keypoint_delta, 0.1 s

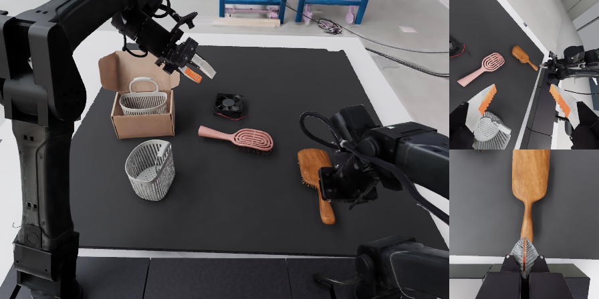R 243 524 393, 0 94 33, 100 0 0, 0. L -46 338 577, 79 60 -9, 35 -58 -74, 90. Camera 627, 1 70 71, 100 -2 0

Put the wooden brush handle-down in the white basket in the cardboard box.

R501499500502497505502497505 L500500500500499500501500500
